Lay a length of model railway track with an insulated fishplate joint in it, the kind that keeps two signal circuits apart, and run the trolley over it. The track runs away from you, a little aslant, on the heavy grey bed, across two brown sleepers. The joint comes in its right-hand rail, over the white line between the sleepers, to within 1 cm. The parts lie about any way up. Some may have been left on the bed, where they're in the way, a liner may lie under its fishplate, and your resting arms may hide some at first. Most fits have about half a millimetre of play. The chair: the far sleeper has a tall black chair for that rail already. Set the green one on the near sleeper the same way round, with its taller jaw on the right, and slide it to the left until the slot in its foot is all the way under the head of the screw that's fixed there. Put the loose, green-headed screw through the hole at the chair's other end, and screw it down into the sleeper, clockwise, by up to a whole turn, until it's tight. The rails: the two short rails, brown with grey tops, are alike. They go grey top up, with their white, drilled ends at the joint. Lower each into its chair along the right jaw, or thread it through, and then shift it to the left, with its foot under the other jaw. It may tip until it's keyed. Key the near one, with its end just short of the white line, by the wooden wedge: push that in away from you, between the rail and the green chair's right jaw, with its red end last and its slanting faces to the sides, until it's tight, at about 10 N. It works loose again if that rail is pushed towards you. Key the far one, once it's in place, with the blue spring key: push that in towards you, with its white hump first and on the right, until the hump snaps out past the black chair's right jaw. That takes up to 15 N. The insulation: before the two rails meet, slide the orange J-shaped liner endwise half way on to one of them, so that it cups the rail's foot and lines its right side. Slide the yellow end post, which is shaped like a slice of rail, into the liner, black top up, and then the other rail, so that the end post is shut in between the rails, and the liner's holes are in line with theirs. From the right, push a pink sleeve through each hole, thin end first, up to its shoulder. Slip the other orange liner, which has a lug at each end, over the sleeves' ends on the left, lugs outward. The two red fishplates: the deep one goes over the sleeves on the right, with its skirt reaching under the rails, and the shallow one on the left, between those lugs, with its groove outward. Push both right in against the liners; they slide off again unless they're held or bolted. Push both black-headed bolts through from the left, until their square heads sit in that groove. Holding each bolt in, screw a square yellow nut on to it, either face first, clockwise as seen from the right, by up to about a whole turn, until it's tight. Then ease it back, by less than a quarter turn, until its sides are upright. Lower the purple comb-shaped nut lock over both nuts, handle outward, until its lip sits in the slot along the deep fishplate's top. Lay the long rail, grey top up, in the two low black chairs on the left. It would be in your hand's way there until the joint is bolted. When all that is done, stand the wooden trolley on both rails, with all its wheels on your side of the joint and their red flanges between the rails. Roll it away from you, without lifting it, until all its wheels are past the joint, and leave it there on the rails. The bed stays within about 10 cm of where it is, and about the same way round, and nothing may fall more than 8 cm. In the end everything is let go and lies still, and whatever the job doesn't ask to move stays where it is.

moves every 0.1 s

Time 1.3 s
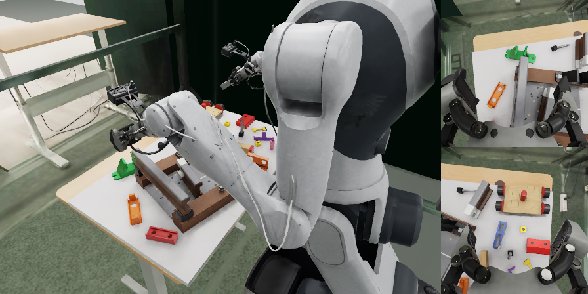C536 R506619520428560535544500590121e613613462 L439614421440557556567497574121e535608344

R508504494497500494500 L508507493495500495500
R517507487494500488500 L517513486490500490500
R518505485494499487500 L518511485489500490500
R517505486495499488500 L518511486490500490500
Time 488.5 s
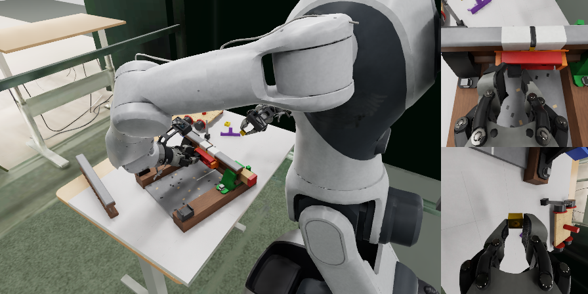C536 R522649476431573497437443553021e604554526 L481652441565550557566499425020e467558365

R490495493505489513490
R491498491504488512490
R490499491504488513490
R491500492504488513490
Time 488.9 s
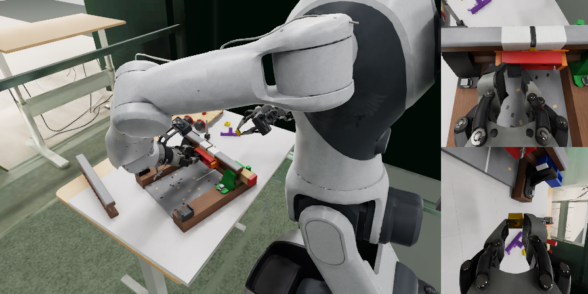C536 R518647472419558488443428538021e602556526 L481652441565550557566499425020e467558365

R492501492504488512490
R491502493505488513490
R491502492505488513490
R491504491505488512490
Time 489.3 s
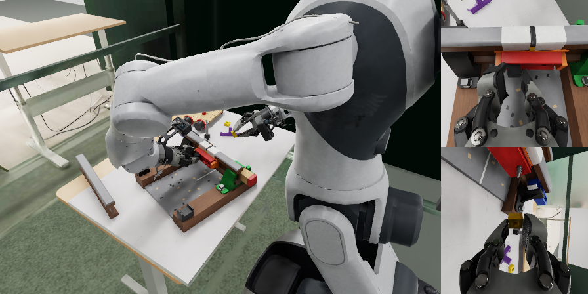C536 R513647469412542477453415524021e598560525 L481652441565550557566499425020e467558365

R490504491504488513490
R490504490504487513490
R489505491505487513490
R488505491505488513490
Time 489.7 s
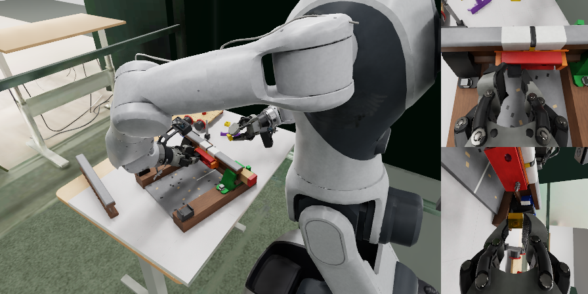C536 R509648465411527463467406511021e593566522 L481652441565550557566499425020e467558365

R489505490505488513490e495521491
R489505490505488514490e498523490
R489505493504489514490
R493504495502493507490
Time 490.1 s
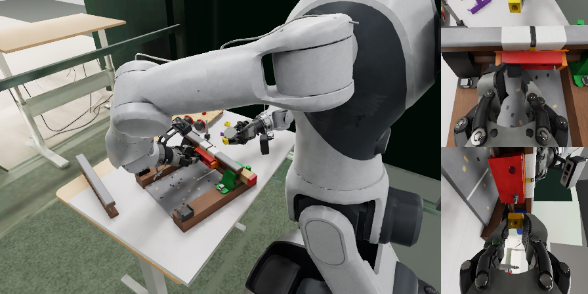C536 R505650462415513449484401501021e590574519 L481652441565550557566499425020e467558365

R493503495502494506490
R492502494503492509490e503518491
R492503493503492509490e506520490
R495503499501498504490
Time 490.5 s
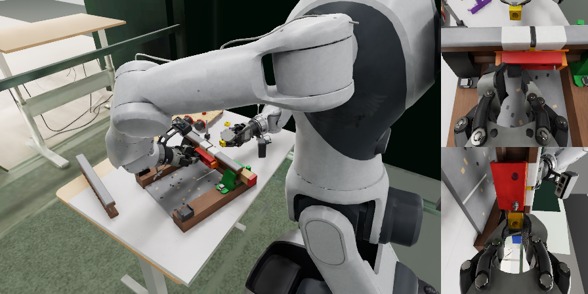C536 R503651460419506441495400496021e589579515 L481652441565550557566499425020e467558365

R496502498501497504490
R495501496502495506490
R493502496503494507490e501515490
R494501494502494507490e506518488
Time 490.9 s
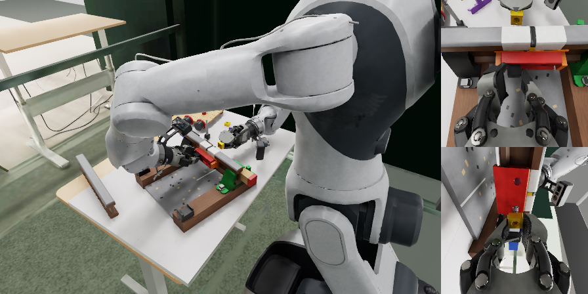C536 R501651458424502435504400493021e588583513 L481652441565550557566499425020e467558365

R495501499501498504490
R498501499
hold
hold
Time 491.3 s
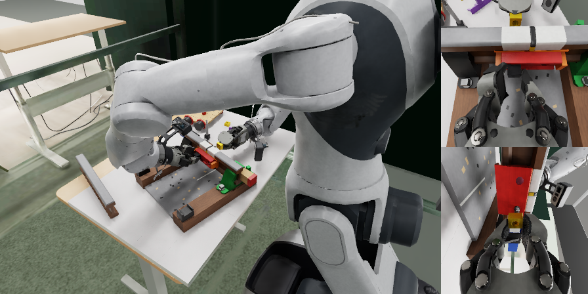C536 R500652458424500434506400493021e589585511 L481652441565550557566499425020e467558365

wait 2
R497498500
R494497499502500499490
R494497500
R496496501e510504499
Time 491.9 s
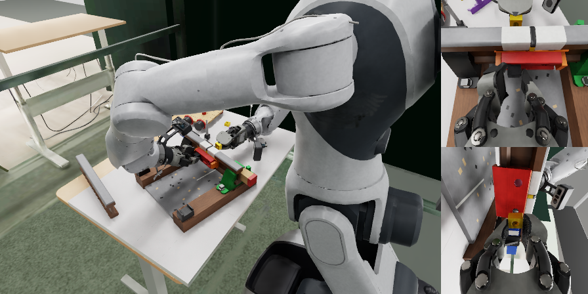C536 R499651457425502434505401491021e589585511 L481652441565550557566499425020e467558365

R497499502e513508497
R499500502
hold
hold
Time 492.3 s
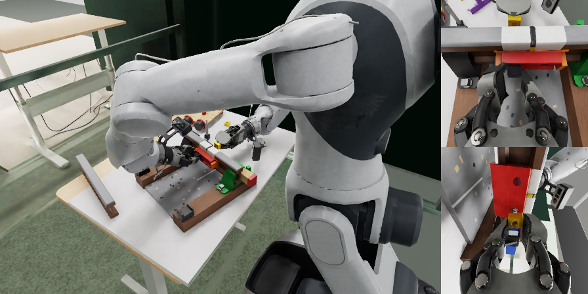C536 R498651457425502434505401491021e592587510 L481652441565550557566499425020e467558365

hold
R500501502
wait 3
R500501500
R498501499
R497501498e506507496
R496500496e508508495
R497499497
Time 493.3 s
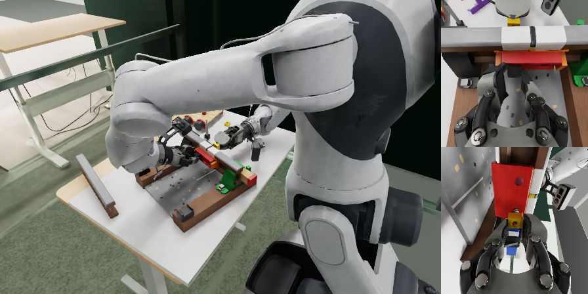C536 R497651457425502434505401491021e593589509 L481652441565550557566499425020e467558365

R497500497
R496499496
R497499497
R499499498e504504497
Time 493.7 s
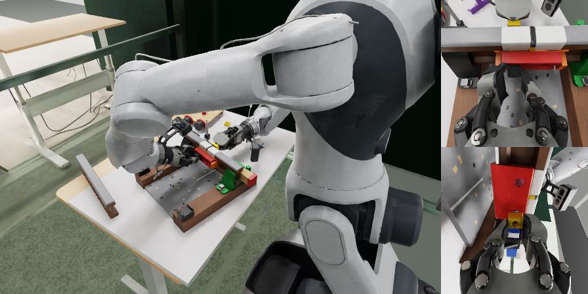C536 R496651456425502434505401491021e593589509 L481652441565550557566499425020e467558365

Re504503498
hold
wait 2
R498500498
R496500496
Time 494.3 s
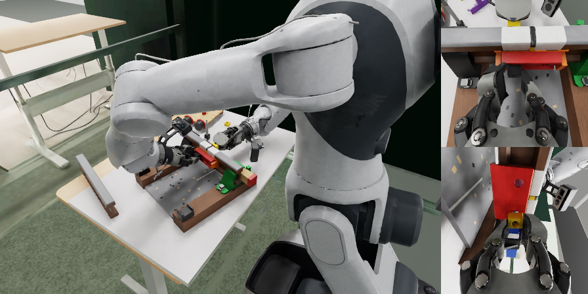C536 R496651455425502434505401491021e594590508 L481652441565550557566499425020e467558365

R496499497
R498499498
hold
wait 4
R498500498
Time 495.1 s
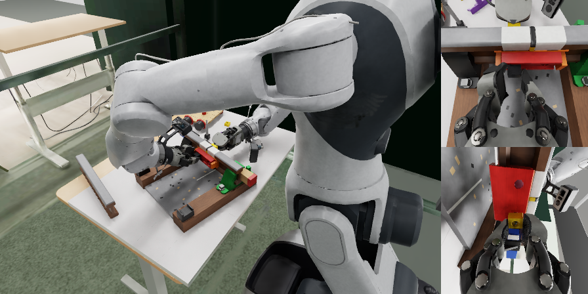C536 R495651455424502435505400491021e593590508 L481652441565550557566499425020e467558365

R497500497
R498500498
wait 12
R498499498
R497499497
R497499497
R497499498
R498499498
R498499498
R498499498
R498499498
R498499498
R498499498
R498499498
R498499498
R498499498
R498499498
R498499498
R499499499493500494490
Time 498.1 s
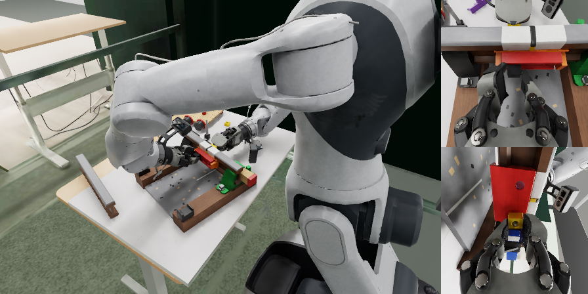C536 R495652454425502434503400493021e593590507 L481652441565550557566499425020e467558365

R499499500487500489490
R499499499486500488490
R499499499486501488490
R499499499486501488490
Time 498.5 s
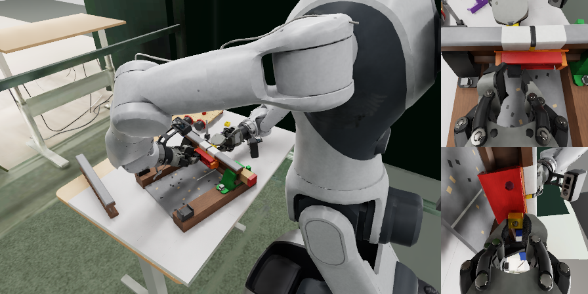C536 R495652454425503434485402513021e593590507 L481652441565550557566499425020e467558365

R499499499486501488490
R499499499486501488490
R499499499485501487490
R499499499485501487490
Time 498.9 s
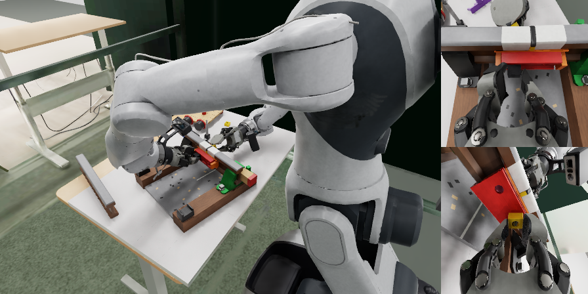C536 R495652454425503434467412534021e594591507 L481652441565550557566499425020e467558365

R499499500486501488490
R499499499486501488490
R499499499485501488490
R499499500485501488490
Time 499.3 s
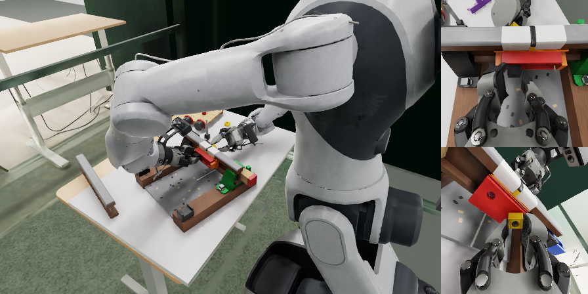C536 R495652454425503434452429551021e594591507 L481652441565550557566499425020e467558365

R499499500486500488490
R499499500486500488490
R499499500486501488490
R499499500486501488490
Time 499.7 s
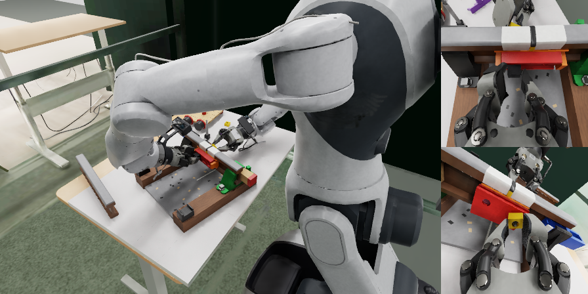C536 R495651453425503434441451564021e595592507 L481652441565550557566499425020e467558365

R499499499486501488490
R499499499486501488490
R499499500485501488490
R499499500485501488490
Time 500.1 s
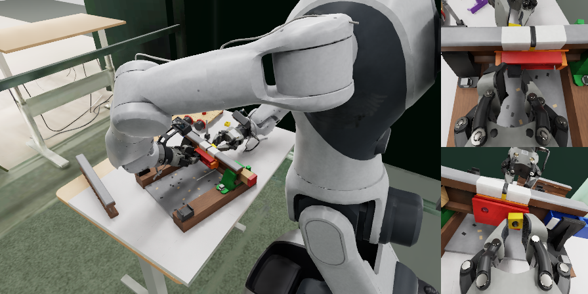C536 R495651453425503433435478572021e595592506 L481652441565550557566499425020e467558365

R499499500486501488490
R499499500492501493490
hold
hold
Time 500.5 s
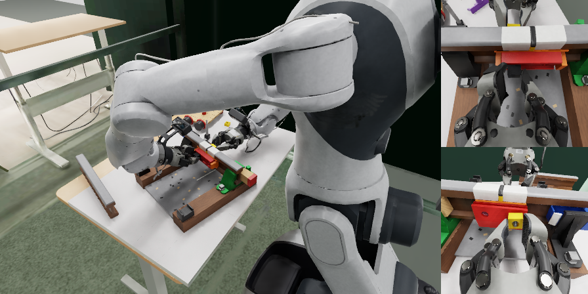C536 R495651453425503434434490574021e595592506 L481652441565550557566499425020e467558365

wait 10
R499499500500500500522
R499499499500500500522
R501499501500501500517
R502500504
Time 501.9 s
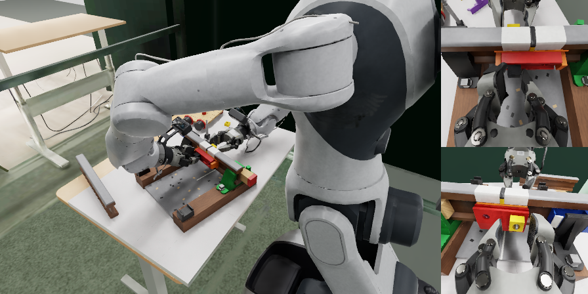C536 R495650453425502434434490574041e595592506 L481652441565550557566499425020e467558365

R503501506506501505500
R504502506512500511500
R504502504514500512500
R503503503514500512500
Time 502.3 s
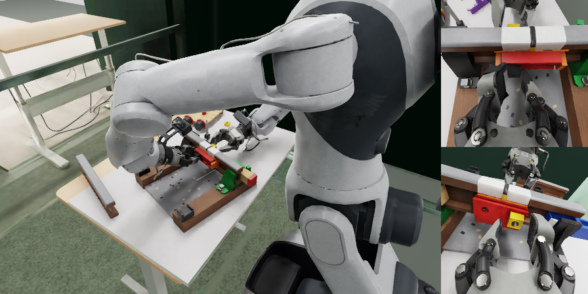C536 R496651454425502434437468571041e596592506 L481652441565550557566499425020e467558365

R502501502514500512500
R501501503514500512500
R501500502514500512500
R501501503514500512500
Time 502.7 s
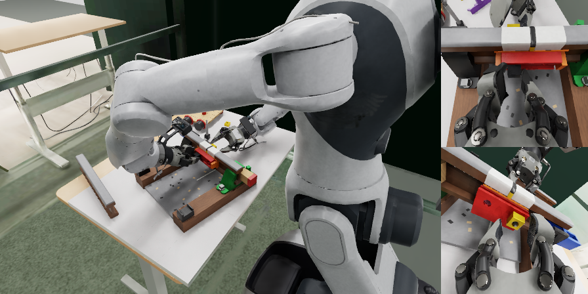C536 R496651453425502434445442561041e596592507 L481652441565550557566499425020e467558365

R501502503514500512500
R500502503514500512500
R500501502514500512500
R500501502514500512500
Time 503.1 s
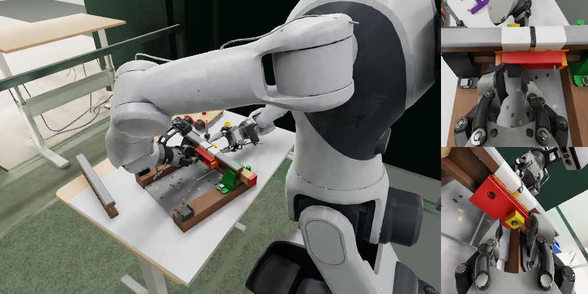C536 R496651454425502434458422546041e595591507 L481652441565550557566499425020e467558365

R500501502514500512500
R500501501514500512500e495495504
R500501501514500512500e494494504
R501501501515499512500
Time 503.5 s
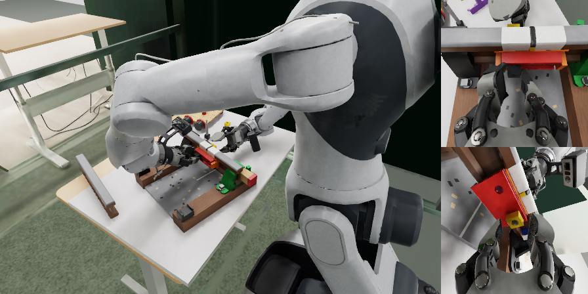C536 R496651454425502434474407527041e593590508 L481652441565550557566499425020e467558365

R500501502515500512500
R500501502514500512500
R501500501514500512500
R500500501514500512500
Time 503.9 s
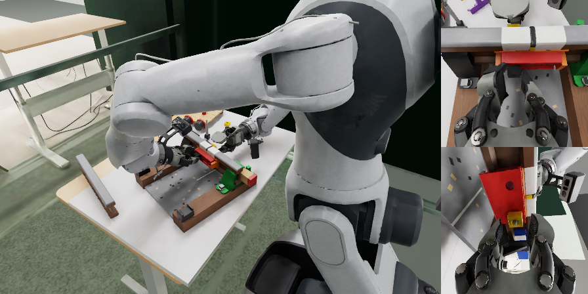C536 R495651454425502434492401506041e592589508 L481652441565550557566499425020e467558365

R499500500513499512500
R497501500514500512500
R497501499508500507495e505506496
R497499498501500501495e507507495
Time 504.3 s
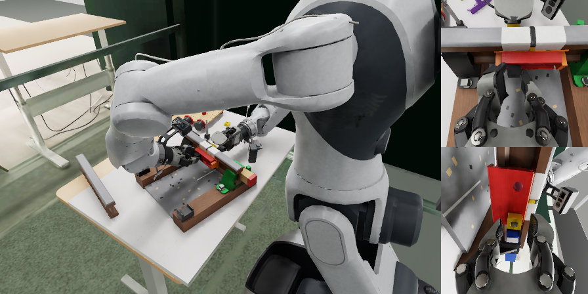C536 R494651454425502434505401491039e592590508 L481652441565550557566499425020e467558365

R499501500499501499461
R501501500500501500463
R501501500500500500477
R501500500499500500478
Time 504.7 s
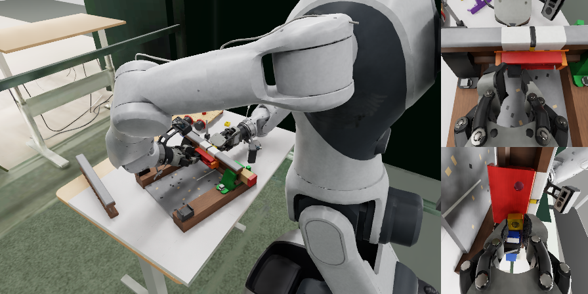C536 R494651454425503434505401491022e593591507 L482652441565550557566499425020e467558365

R501500500500500500478
R501500500500500500478
hold
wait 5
R501500500500500500520
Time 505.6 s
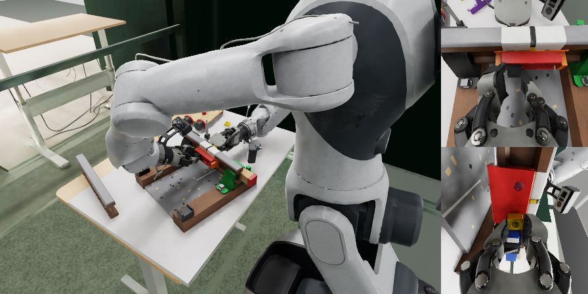C536 R494651454425502434505401491024e593591507 L482652441565550557566499425020e467558365

R501500500500500500520
R500500501500500500517
R500501502
R499501503
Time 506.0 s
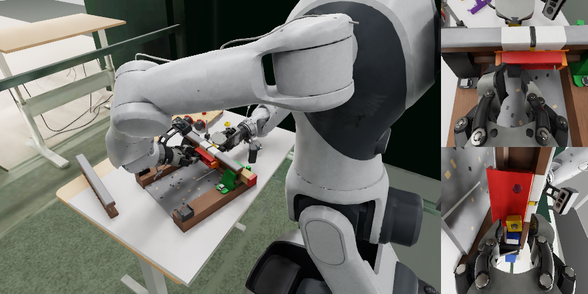C536 R494651453425502434505400491041e593591507 L482652441565550557566499425020e467558365

R499501503
R499501502
R499500502
R499500502
R499501502
R499501503
R499501503
R499501502
R499501502
R499501503
R499501503
R499501502
R499500502
R499500502
R499500502505501504500
R499501502509501508500
R500501503505500505460
R500502503501500501460
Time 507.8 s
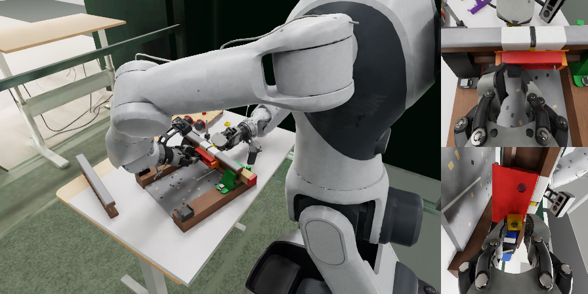C536 R494651453425502434512402484025e593591507 L482652441565550557566499425020e467558365

R499501501501501500472
R499500501500501500479
R499500501500500500479
R499500501500500500479
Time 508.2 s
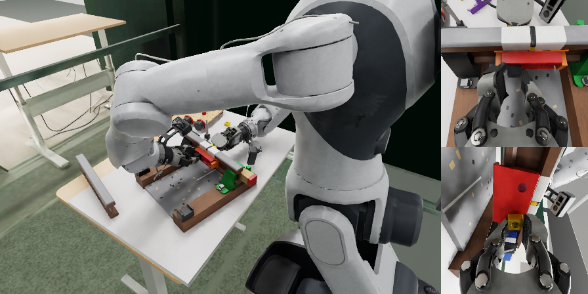C536 R494651454425502434511402484022e593591507 L482652441565550557566499425020e467558365

hold
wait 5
R499500500494501495490
R499500500488501489490
R500500500487500488490
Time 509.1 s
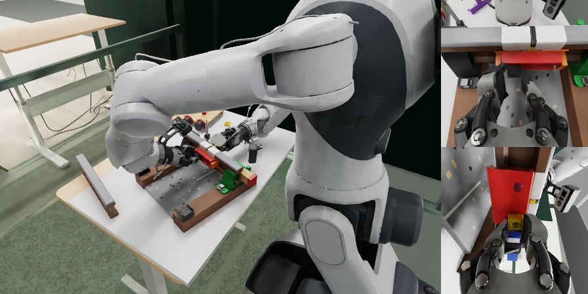C536 R494651453424502435501400495022e593591507 L481652441565550557566499425020e467558365

R500499500487500488490
R499499500487500488490
R500499500487500488490e505504497
R500499500487501488490e505504497
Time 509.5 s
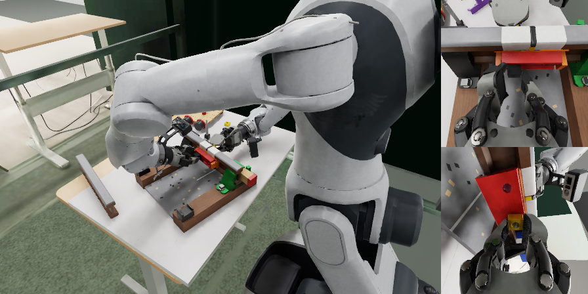C536 R494651453425503434483403515022e594591507 L481652441565550557566499425020e467558365

R500499500486502488490
R500499500486501488490
R499499500486500488490
R500499500486500489490
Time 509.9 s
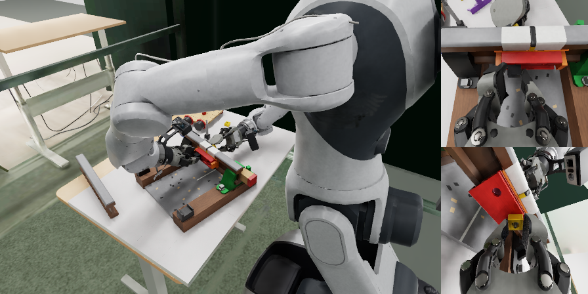C536 R494651453425503434466413535022e595592506 L481652441565550557566499425020e467558365

R500500500486501489490
R499500500486501488490
R499500500486501488490
R499500500486501488490
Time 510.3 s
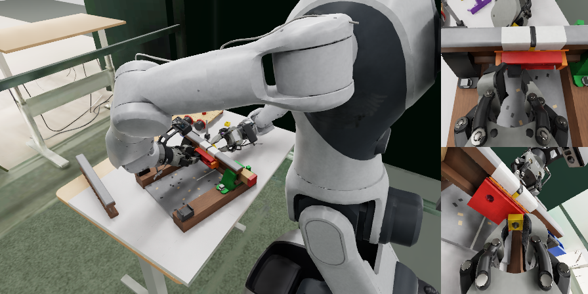C536 R494651453425502434452430552022e595593506 L481652441565550557566499425020e467558365

R499500500486501488490
R500500500487501488490
R500500500487500488490
R500499500486500488490
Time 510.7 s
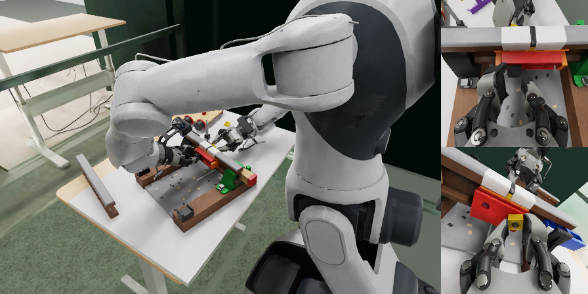C536 R494651453425503434441452565022e596593506 L481652441565550557566499425020e467558365

R499500500486501488490
R499500500486501488490
R500500500487501488490e497498502
R499500500487501488490e497497502
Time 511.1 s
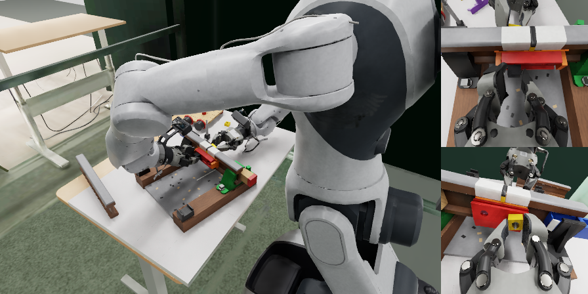C536 R494651453425502434435479573022e596593505 L481652441565550557566499425020e467558365

R500500499487500488490
R500500500493500494490
hold
hold
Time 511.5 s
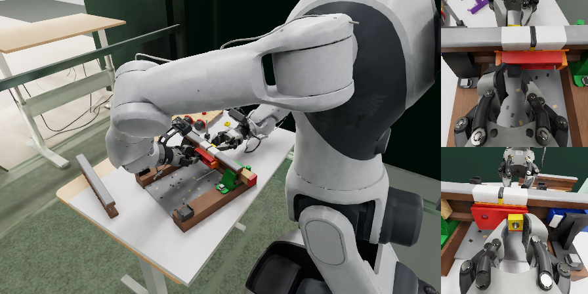C536 R494651453425502434434490575022e595593506 L481652441565550557566499425020e467558365

hold
R500500500500500500521
R500499500500500500521
R501500501500500500517
R503500502
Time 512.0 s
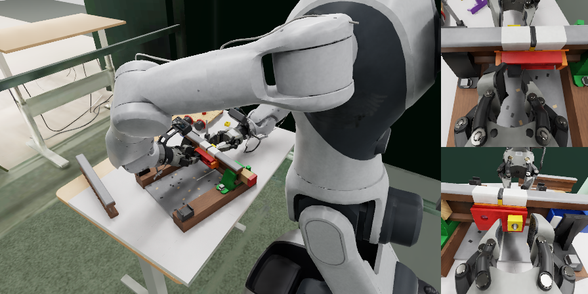C536 R494650453425502434434490575041e595592506 L481652441565550557566499425020e467558365

R504501503506500505500
R505501503512499510500
R504501501514499511500
R502501501514500512500
